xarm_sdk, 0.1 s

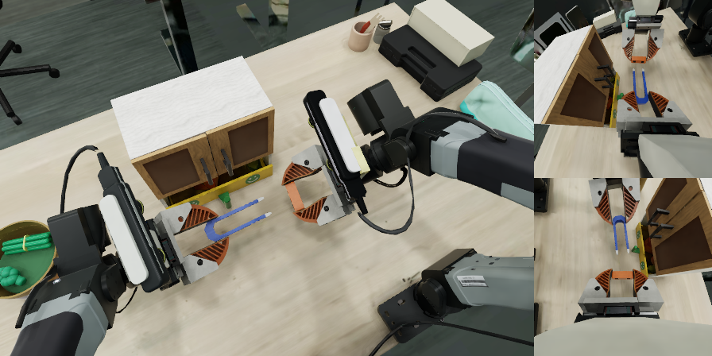R 261 -105 108, 23 72 -66, 97 -11 23, 53. L 268 57 115, 14 -87 -47, -96 0 -28, 35. Camera 66 58 659, 41 -21 -89, -46 -89 0
right.set_servo_cartesian([261.4, -105.2, 108.4, 161.0, -46.1, 97.6])
right.set_gripper_position(418)
left.set_servo_cartesian([267.6, 56.9, 114.5, -149.1, -56.7, -116.8])
left.set_gripper_position(278)

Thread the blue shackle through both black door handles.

right.set_servo_cartesian([260.3, -91.2, 121.1, 155.9, -49.2, 105.5])
right.set_gripper_position(302)
left.set_servo_cartesian([267.5, 56.7, 114.5, -149.1, -56.7, -116.8])
left.set_gripper_position(165)
